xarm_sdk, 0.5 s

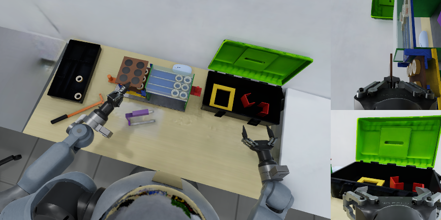R 419 -331 117, 93 27 -26, 28 -96 0, 103. L 442 259 184, 92 -38 0, 0 0 -100, 5. Camera 124 8 948, 30 8 -95, 25 -97 0
right.set_servo_cartesian([418.7, -330.6, 116.6, -179.8, -74.9, 15.9])
right.set_gripper_position(850)
left.set_servo_cartesian([441.5, 259.1, 184.1, -90.0, -0.1, -112.3])
left.set_gripper_position(40)

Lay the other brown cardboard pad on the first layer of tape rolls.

left.set_servo_cartesian([449.1, 253.2, 174.0, -89.8, 0.1, -113.2])
left.set_gripper_position(0)
